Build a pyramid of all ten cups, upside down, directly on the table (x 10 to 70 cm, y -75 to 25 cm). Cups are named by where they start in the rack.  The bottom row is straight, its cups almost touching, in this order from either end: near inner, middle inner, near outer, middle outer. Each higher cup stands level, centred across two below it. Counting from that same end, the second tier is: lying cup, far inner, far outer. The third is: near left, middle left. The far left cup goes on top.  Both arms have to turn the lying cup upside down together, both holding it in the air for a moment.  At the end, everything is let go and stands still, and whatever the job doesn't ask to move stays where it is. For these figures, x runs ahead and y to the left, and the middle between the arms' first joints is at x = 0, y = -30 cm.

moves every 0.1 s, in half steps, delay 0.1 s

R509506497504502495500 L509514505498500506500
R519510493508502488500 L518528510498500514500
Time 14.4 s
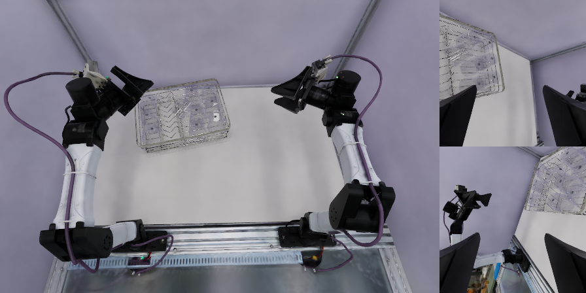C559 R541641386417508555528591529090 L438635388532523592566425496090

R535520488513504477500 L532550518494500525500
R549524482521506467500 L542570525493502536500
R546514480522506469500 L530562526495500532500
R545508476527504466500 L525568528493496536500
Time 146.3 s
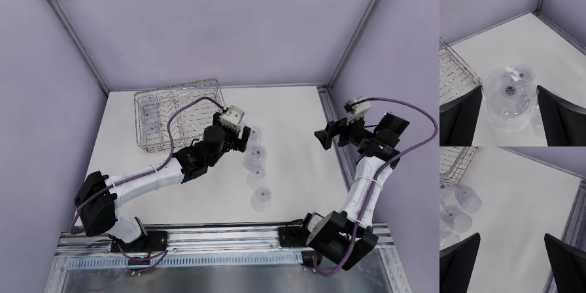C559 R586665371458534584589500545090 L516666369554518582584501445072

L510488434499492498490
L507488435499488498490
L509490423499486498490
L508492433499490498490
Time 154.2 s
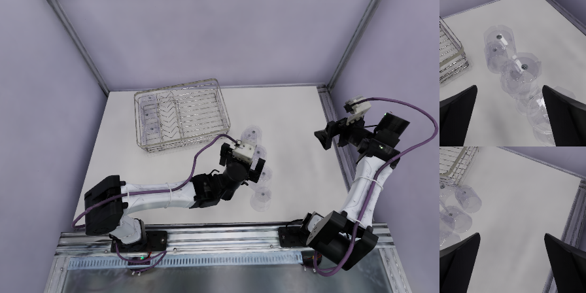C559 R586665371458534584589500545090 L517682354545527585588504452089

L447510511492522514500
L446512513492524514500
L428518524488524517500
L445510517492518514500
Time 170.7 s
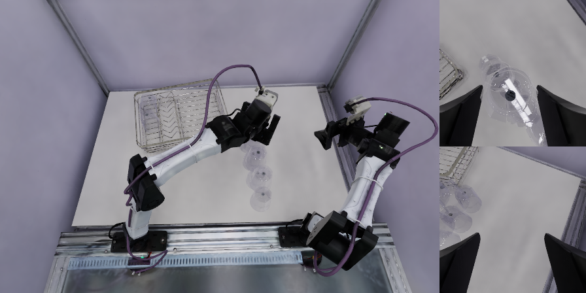C559 R586665371458534584589500545090 L533671375546557568584499445072

L493502496
L493502496
L494502494
L494502494
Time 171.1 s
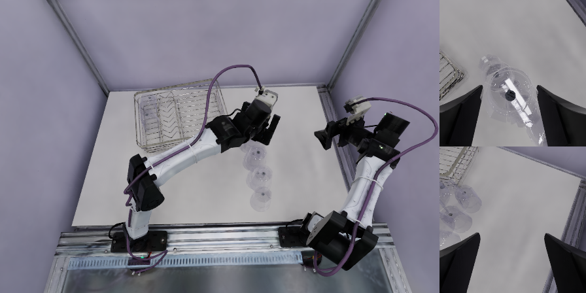C559 R586665371458534584589500545090 L533671375546557568584498445072

L495502494
L497502497
hold
hold
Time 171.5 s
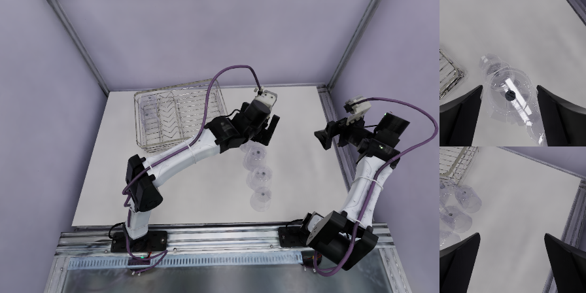C559 R586665371458534584589500545090 L532671374546557568583498445072

hold
L499502498499500502518
L499502498499500502518
L498502499499500502517
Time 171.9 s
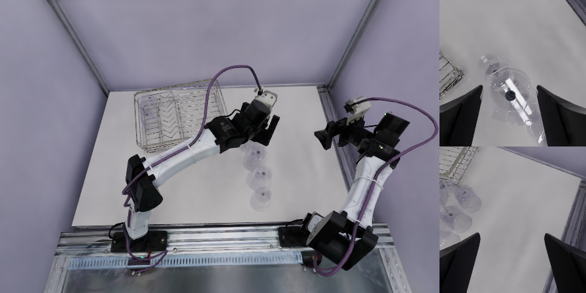C559 R586665371458534584589500545090 L532671374547557568583498445086

hold
L498504501
L498506499
L500506500
L498482499502500501500
L497460497504500499500
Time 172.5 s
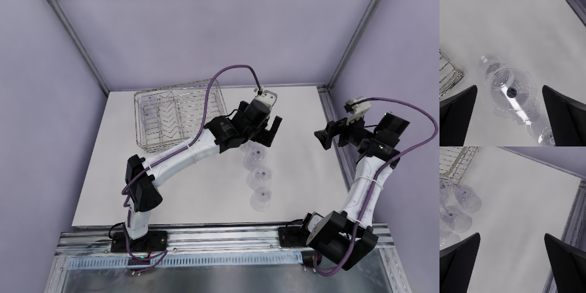C559 R586665371458534584589500545090 L532671374546557568583498445089

L497420497510500495500
L496384499513500491500
L469400512512488493500
L441436522507476498500
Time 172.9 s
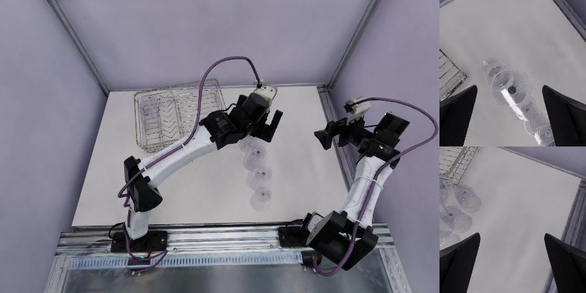C559 R586665371458534584589500545090 L531655374550550571583496444089

L443492522500476506500
L434524526495472509500
L421534539494466505500
L409538545495460503500
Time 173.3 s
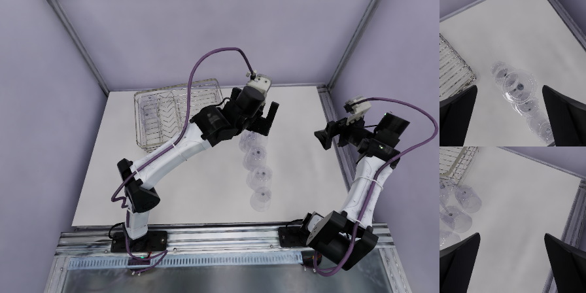C559 R586665371458534584589500545090 L524655375542552574587499451089

L401532549498456499500
L405524551501456496500
L412522549502456494500
L413522551504456493500
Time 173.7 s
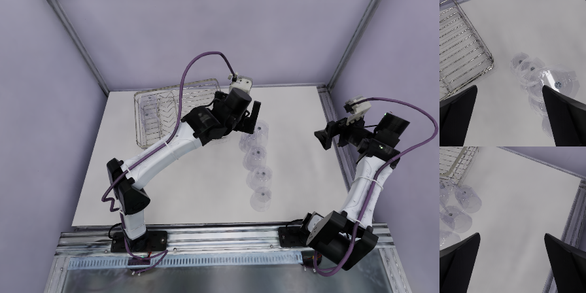C559 R586665371458534584589500545090 L510661380527556579594500467089

L413522553504456493500
L413526551504456493500
L411524550504456493500
L411524550504456493500
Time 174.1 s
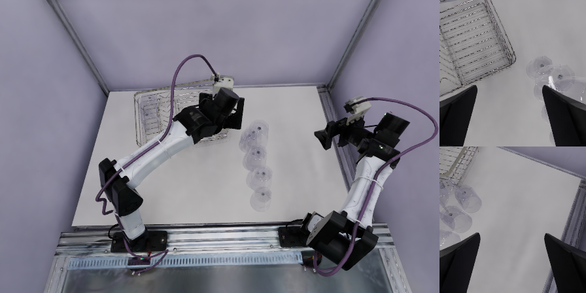C559 R586665371458534584589500545090 L498665386513556582599500485089

L412524549504456495500
L410524548506456495500
L408526547505456497500
L407528545505456497500
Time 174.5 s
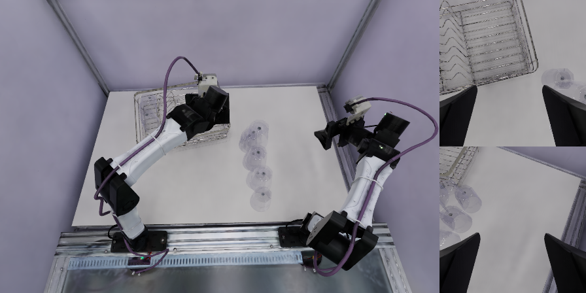C559 R586665371458534584589500545090 L485670391499556583600499502089

L407526545505456497500
L405528544505456497500
L407528543505456497500
L406530542502456499500
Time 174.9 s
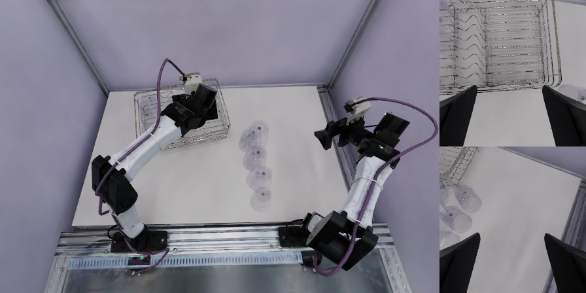C559 R586665371458534584589500545090 L472673397484557581598499520089

L403534544502456499500
L406540542502458501500
L404550542499456504500
L406560542496456505500
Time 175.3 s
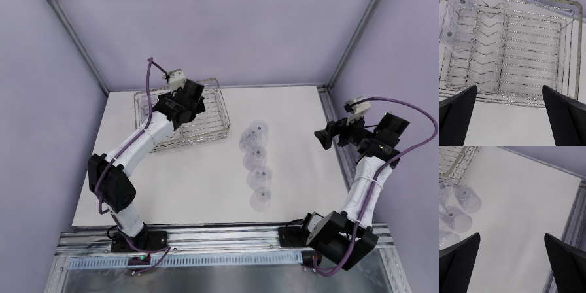C559 R586665371458534584589500545090 L459674402472555578593495537089

L410564542494458505500
L407562543494458505500
L404556540497456503500
L404548540497456503500
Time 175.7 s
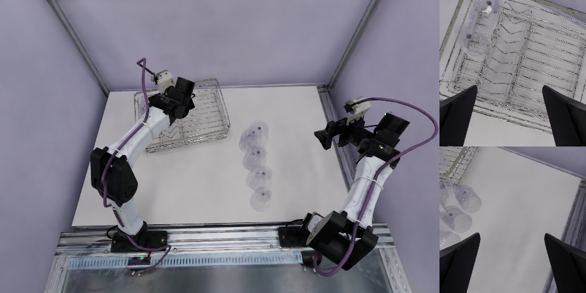C559 R586665371458534584589500545090 L449680406460557572586497551089

L404546540499456504500
L404546540499458504500
L405552538498458506500
L406554534496458505500
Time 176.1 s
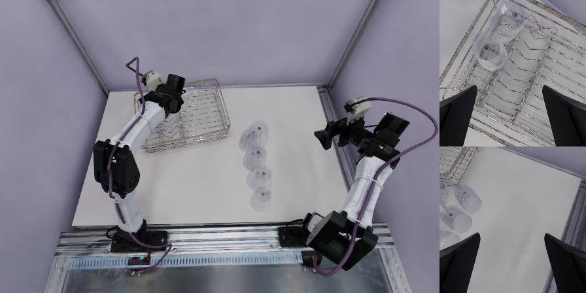C559 R586665371458534584589500545090 L434686412447558562574496567089

L413554532496460505500
L421550526496464505500
L432544519496470505500
L446534513496476507500
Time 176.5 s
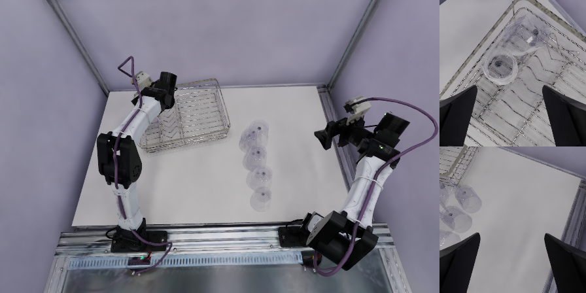C559 R586665371458534584589500545090 L425692417440559554565496576089

L453532511498478508500
L457530510498480508500
L458530508496482507500
L458532508496482507500
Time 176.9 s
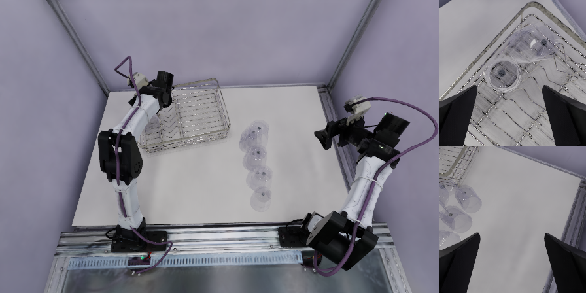C559 R586665371458534584589500545090 L421694419436559550559496580089

L460528507496482507500
L462528507496484507500
L463530505496484507500
L463528503495484509500
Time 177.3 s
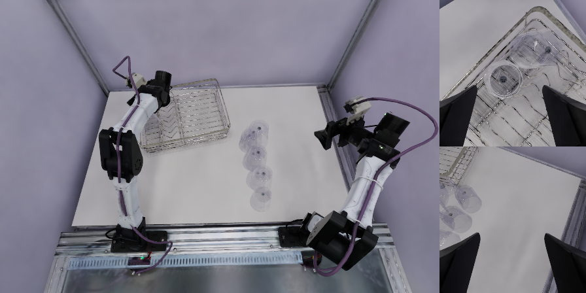C559 R586665371458534584589500545090 L418695420435559548556496582089

L468526503495486509500
L472522502495488509500
L475520499496490507500
L477520499496490507500
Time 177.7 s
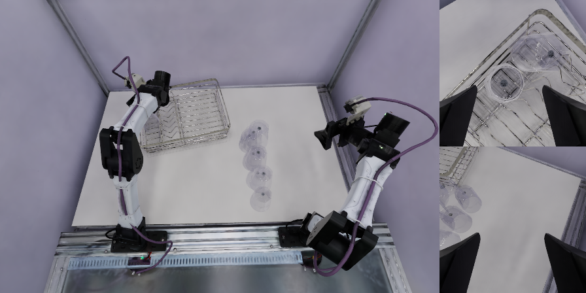C559 R586665371458534584589500545090 L417696420434559546555496583089

L477518499496490507500
L479518500496492507500
L484514497496494505500
L492504498
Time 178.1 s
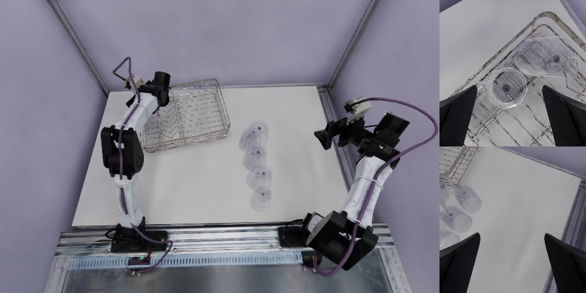C559 R586665371458534584589500545090 L415699420431558543552499586089

hold
hold
hold
hold
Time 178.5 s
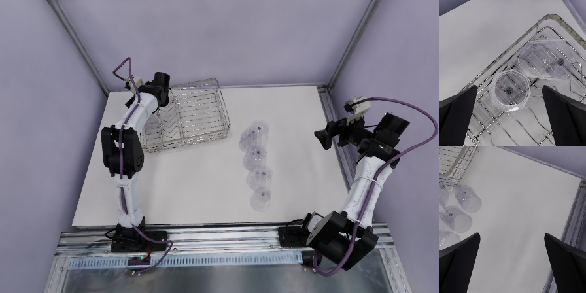C559 R586665371458534584589500545090 L414698420430557542551499586089

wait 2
L500518500500502500495
L500532500498502499495
L498544499
L497542497
L497542497
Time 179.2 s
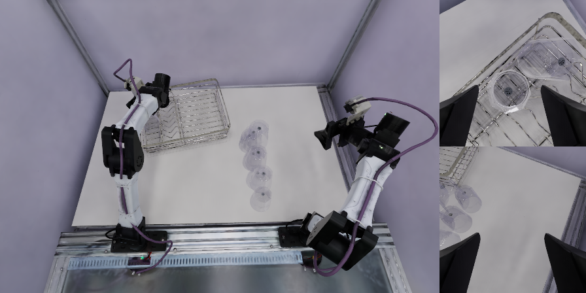C559 R586665371458534584589500545090 L414701420430557542551499586085

L498538499
L498540499
L498540499
L499540498
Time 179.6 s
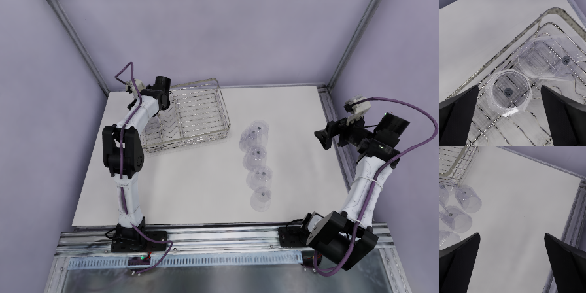C559 R586665371458534584589500545090 L414704420430557542551498586085

L499542498
L497538495
L499532496
L497526495
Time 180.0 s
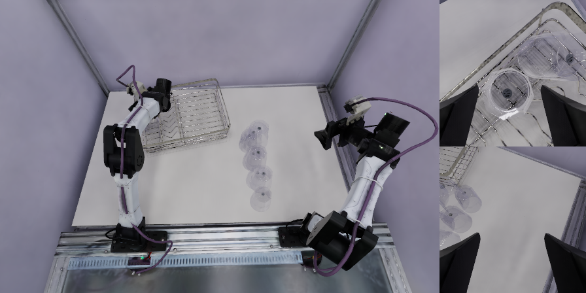C559 R586665371458534584589500545090 L414707421430557542551499586085

L497522497
L497522495
L497522495
L498520493
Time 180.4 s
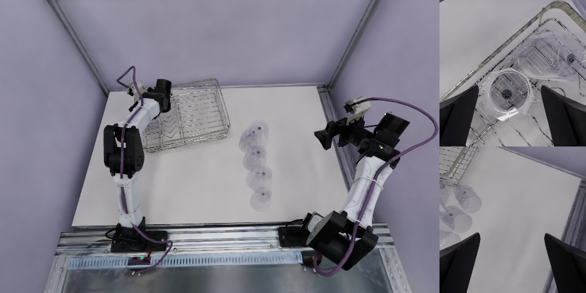C559 R586665371458534584589500545090 L414708420430557542551499586085

L501512498
L502506501
hold
hold
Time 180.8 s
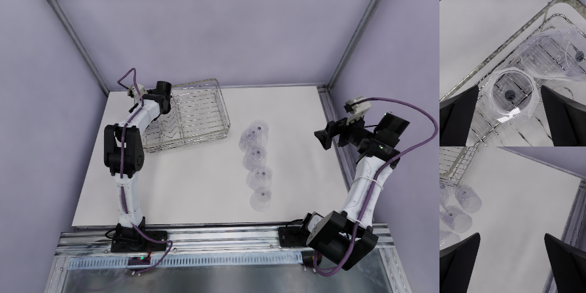C559 R586665371458534584589500545090 L413709420429557542551500586085

hold
hold
L502500499501500498460
L502500499501500498460
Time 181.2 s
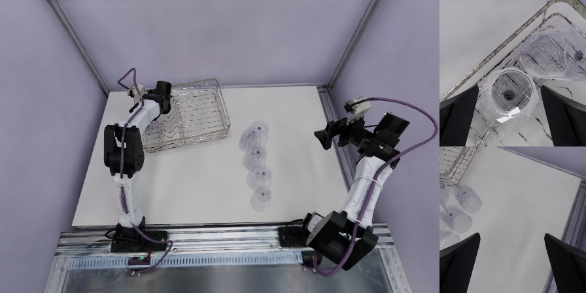C559 R586665371458534584589500545090 L413710420430557542551500586079

L501500498500500500460
L501500498500500500460
L501500498500500500460
L501500498500500500460
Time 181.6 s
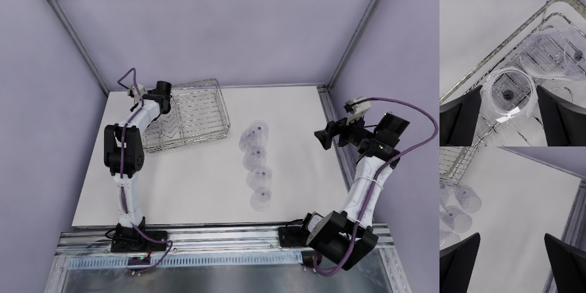C559 R586665371458534584589500545090 L414710420430558542552500586072

L501478498
L501454498
L501418498
L501384498
L516360495506504500490
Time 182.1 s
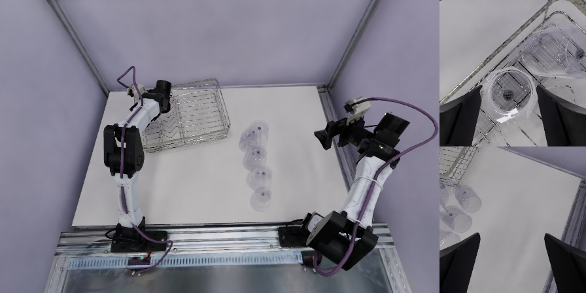C559 R586665371458534584589500545090 L414705420430559541552502585072

L531356480506510500490
L556386461504518501490
L572396449504526501490
L592400446508532500490
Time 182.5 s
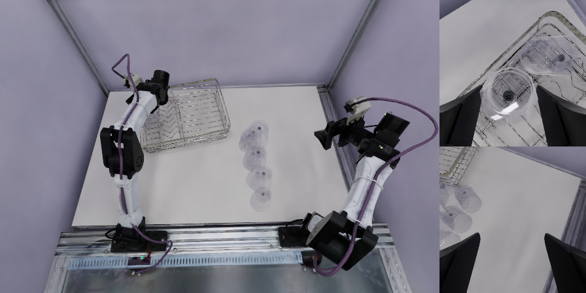C559 R586665371458534584589500545090 L416695418432559542554503584072

L571420459508526500490
L570434463508524500490
L565442465508524500490
L574442458506528500490
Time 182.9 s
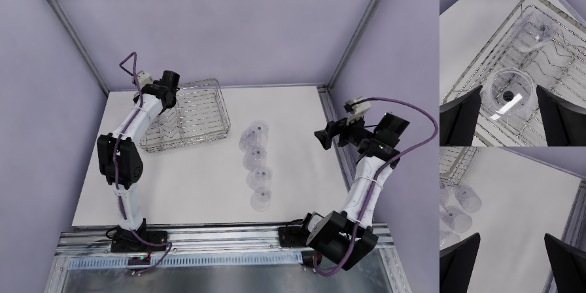C559 R586665371458534584589500545090 L428688411438560551566503575072

L560438468511522499490
L568426468514524496490
L567428466513524498490
L578432457511528497490
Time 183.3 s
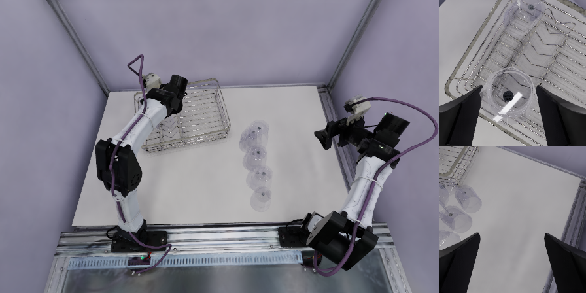C559 R586665371458534584589500545090 L437684405445560558574503567072

L560438466511522499490
L566440462511524497490
L563442458509524499490
L572442449509528499490
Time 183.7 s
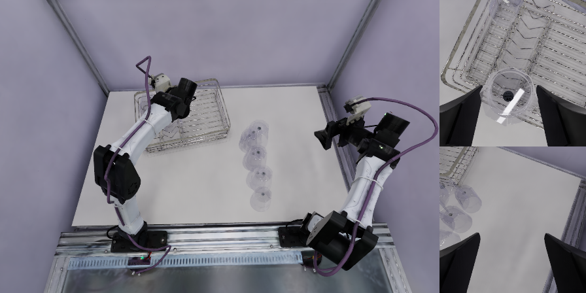C559 R586665371458534584589500545090 L447681400452560564582503558072

L556444461509522499490
L562446454509524499490
L559450451507524498490
L566452443506526500490
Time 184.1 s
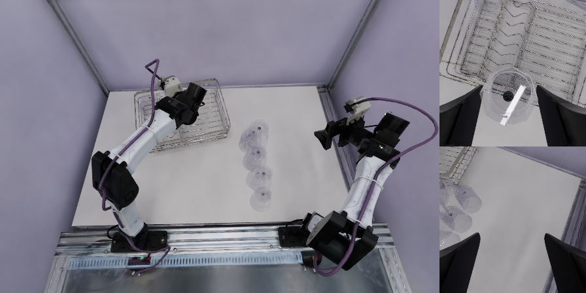C559 R586665371458534584589500545090 L457677394461559570588502548072

L552454453507520498490
L557454449507522498490
L554456447507522498490
L563458438505526497490
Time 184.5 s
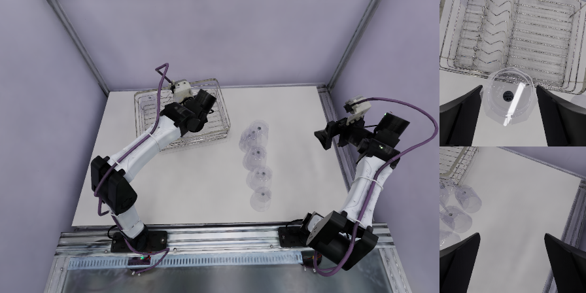C559 R586665371458534584589500545090 L467675388469559574593502538072

L549458448507520498490
L554456447507522498490
L552458447507522498490
L561458437505524497490
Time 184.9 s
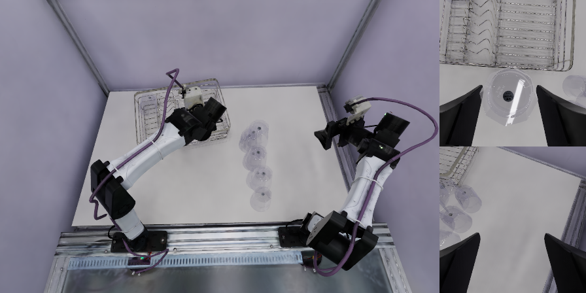C559 R586665371458534584589500545090 L476674381477559577596502527072

L547458448507520496490
L550456446507520496490
L551452449508520494490
L560450441508524494490
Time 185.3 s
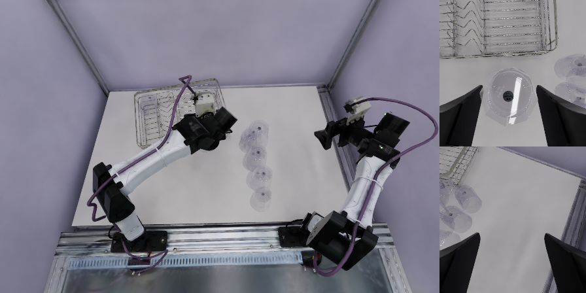C559 R586665371458534584589500545090 L485674373486560579599503515072

L550450452508518494490
L554446452509520492490
L556442454509520490490
L567442445509524490490
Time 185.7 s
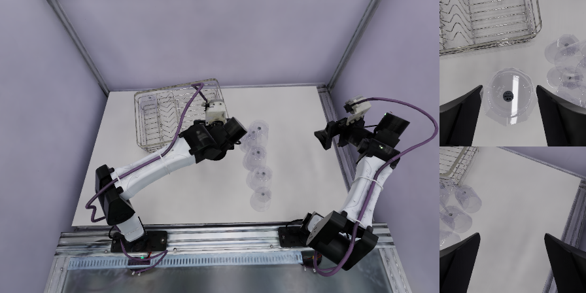C559 R586665371458534584589500545090 L493672366494560580600504504072

L555450456507518492490
L560452453506520494490
L561456456506520495490
L573462447505524497490
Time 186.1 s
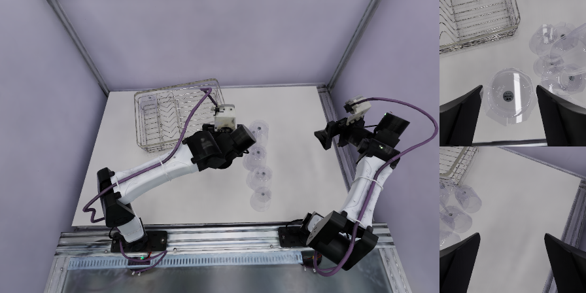C559 R586665371458534584589500545090 L502669359504559581600501494072

L558466455505520497490
L563466452506522495490
L562464454504522495490
L576460450504526495490
